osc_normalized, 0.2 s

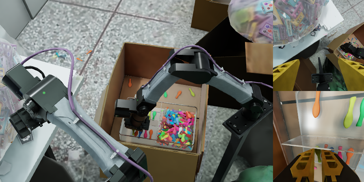R 301 9 -142, 24 1 -97, -73 -66 -19, 12. L 277 349 303, 46 -2 -89, 0 -100 2, 93. Camera -279 463 1094, 47 -38 -80, -63 -78 0

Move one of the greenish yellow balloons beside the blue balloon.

[-0.001, 0.000, 0.004, 0.005, 0.000, -0.012, 0.46, 0.000, 0.000, 0.000, 0.000, 0.000, 0.000, -1.00]
